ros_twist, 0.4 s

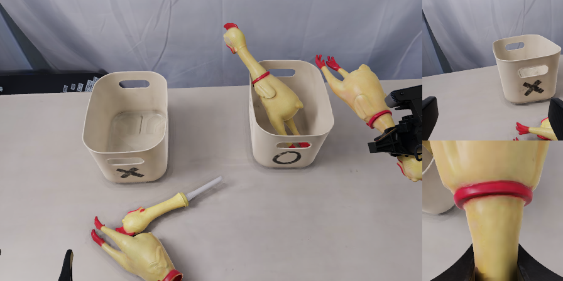R 401 -352 164, 54 13 -83, 23 -97 -1, 21. L 182 290 199, 100 -4 -8, -5 -98 -17, 100. Camera -14 28 727, 61 -3 -79, -5 -100 0

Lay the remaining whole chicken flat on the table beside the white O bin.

right_twist: {linear: {x: 0.058, y: -0.030, z: -0.123}, angular: {x: 0.01, y: 0.12, z: -0.32}}
right_gripper: {position: 0.000}
left_twist: {linear: {x: 0.000, y: 0.000, z: 0.000}, angular: {x: 0.00, y: 0.00, z: 0.00}}
left_gripper: {position: 0.100}
